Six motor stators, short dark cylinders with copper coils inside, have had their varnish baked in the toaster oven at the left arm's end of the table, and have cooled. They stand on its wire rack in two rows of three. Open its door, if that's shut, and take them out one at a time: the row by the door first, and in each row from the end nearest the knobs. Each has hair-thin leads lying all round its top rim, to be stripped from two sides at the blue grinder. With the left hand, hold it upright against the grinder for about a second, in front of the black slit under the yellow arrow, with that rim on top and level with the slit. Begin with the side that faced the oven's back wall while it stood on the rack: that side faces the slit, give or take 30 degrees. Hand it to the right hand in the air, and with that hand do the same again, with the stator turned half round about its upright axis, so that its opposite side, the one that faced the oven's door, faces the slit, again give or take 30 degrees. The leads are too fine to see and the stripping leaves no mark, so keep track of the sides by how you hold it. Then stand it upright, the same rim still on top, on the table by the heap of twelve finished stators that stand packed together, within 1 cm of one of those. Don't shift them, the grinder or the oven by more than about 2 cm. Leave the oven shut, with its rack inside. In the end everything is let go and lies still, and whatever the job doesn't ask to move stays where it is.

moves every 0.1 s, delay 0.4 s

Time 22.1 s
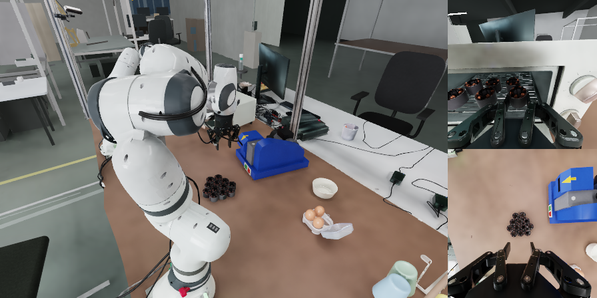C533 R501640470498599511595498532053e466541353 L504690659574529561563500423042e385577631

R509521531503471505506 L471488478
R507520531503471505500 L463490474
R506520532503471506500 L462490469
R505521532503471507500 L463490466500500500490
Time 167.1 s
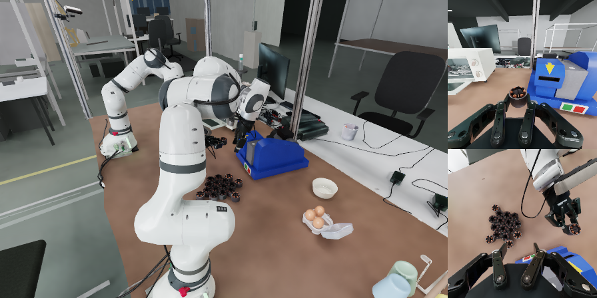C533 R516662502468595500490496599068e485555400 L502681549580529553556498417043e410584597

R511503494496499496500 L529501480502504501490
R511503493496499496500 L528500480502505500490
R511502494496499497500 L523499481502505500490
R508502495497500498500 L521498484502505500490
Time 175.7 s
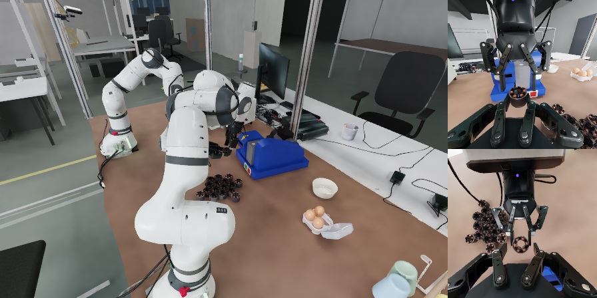C533 R506674519472596494479500598068e485569416 L506679519593530520521499402043e410581590

hold
hold
R499504499500500500482
R497509499500500500482
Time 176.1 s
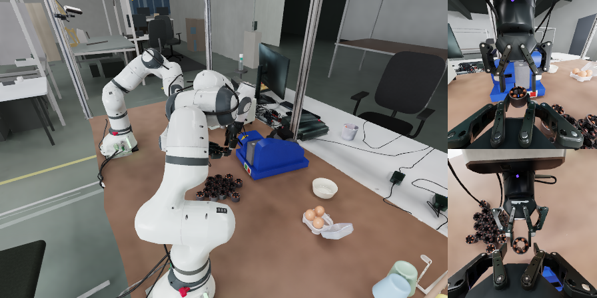C533 R506674518472596494479500598068e485569416 L506679518593530520521499402043e410581590

R497509499500500500483
R497508499
R499505500
R499503500 L501498501
R500503500501500500460 L501498501
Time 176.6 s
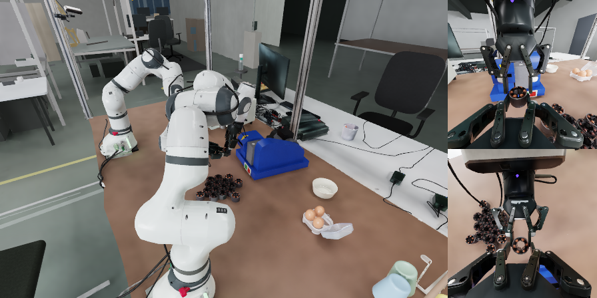C533 R506675518471596493479501598052e485569416 L506679518593530520521499402043e410581590

R500502500501500500460 L501498501
R500502500501500500460 L501498501
R500503499500500500460 L501497501
R500503499500500500460 L501497501
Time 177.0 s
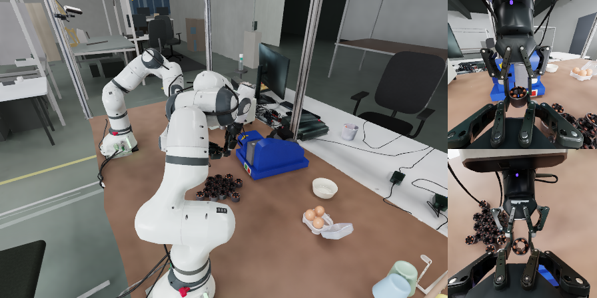C533 R505676518471596493478501598050e485570416 L505679518593530520521500402043e410581590

R500502499500500500460 L501497501
L501499501501499499537
R500500499 L500501501501499499537
L500501501501499499537
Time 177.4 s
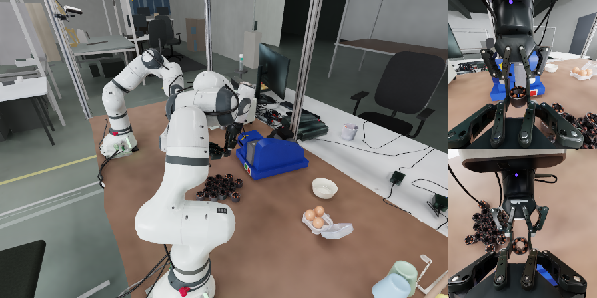C533 R505676518471596493479501598043e485570416 L505679518593530520521500402043e410581590

R499500498 L500501500500500499529
L489501497500501500515
R500495501 L477502494
R501494501 L463499495500500501500
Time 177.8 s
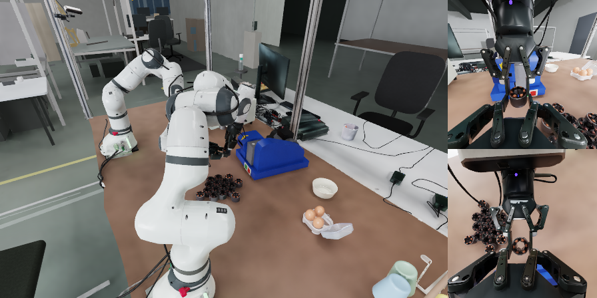C533 R505676518471596493479500598043e485570416 L506679519593530521522500402058e410581590

R501493501 L451498497
R501493501 L452498513499496501500
R501494500 L458498530499493501500
R501495499 L467499545498491500500
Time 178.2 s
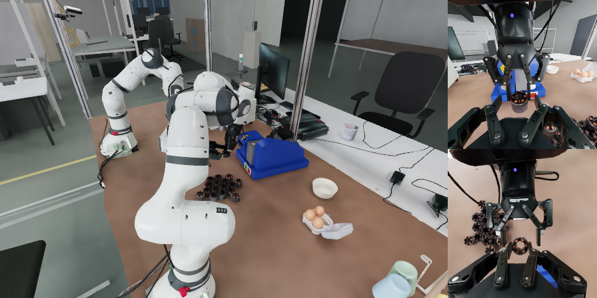C533 R505677518471595493479501598043e485570416 L505678518593528522523501403081e410581589

R501497498 L473499553497490500500
R500499498 L476500557497490500500
R500500497 L476501557497489501500
R500501498499504500490 L476502555497490501500
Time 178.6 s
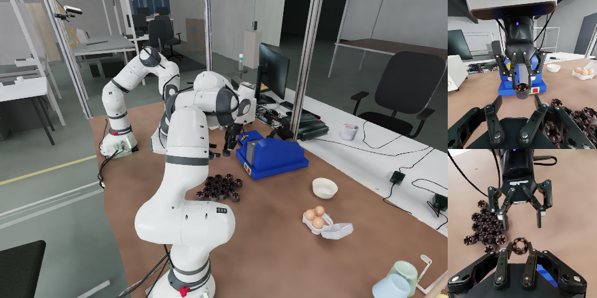C533 R505676518471596494479500598043e485570416 L495676519592528527527503404081e408579589

R500501499499507500490 L476502552497491500500e479477512
R501501500500514500490 L476502551496492499500e478476511
R501501502500520500490 L476501551497493499500
R501501504501524500490 L476501552497494499500
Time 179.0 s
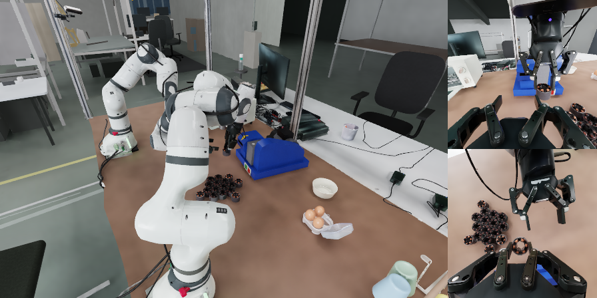C533 R505676518471596494479500598043e485569416 L491676535588528538538503408081e405575593

R500501504501527500490 L477502553497494499500
R499501504501528500490 L477503553496495500495
R498500503501528500490 L477504551496495500495
R498500503501528500490 L477505550496496501494
